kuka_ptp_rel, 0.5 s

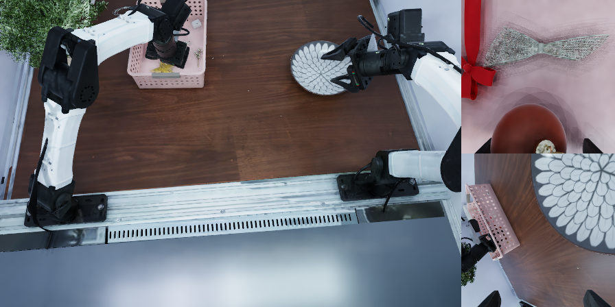R joints -1 67 43 -33 -40 54, 276 -297 147, 43 64 -64, -47 -44 -76, 65. L joints -36 135 109 -49 -14 -14, 443 132 24, 35 5 -94, -31 -94 -17, 68. Camera -231 -8 843, 39 -2 -92, -8 -100 -1

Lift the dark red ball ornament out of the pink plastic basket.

R: GRIP(65.7)
L: PTP_REL {A1 0.35, A2 0.59, A3 -0.41, A4 1.37, A5 0.37, A6 0.24}
L: GRIP(68.2)
